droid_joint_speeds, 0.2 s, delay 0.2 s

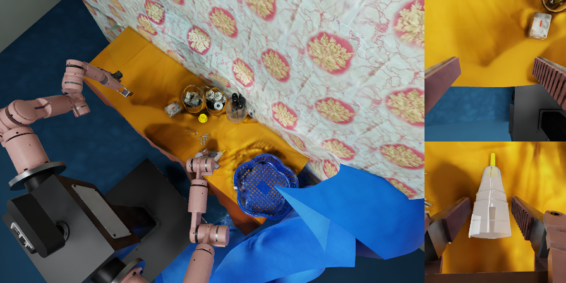R joints -41 107 65 -43 -1 69 52, 498 -59 24, 41 1 -91, -8 -100 -5, 53. L joints -112 -75 100 -141 -30 136 -49, 396 439 220, 30 -1 -95, 2 -100 1, 81. Camera 295 -259 1365, 18 19 -96, 73 -69 0

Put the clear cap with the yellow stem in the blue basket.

[0.01, 0.00, 0.00, -0.01, 0.00, 0.00, 0.00, 1.00, 0.00, 0.00, 0.00, 0.00, 0.00, 0.00, 0.00, 0.00]
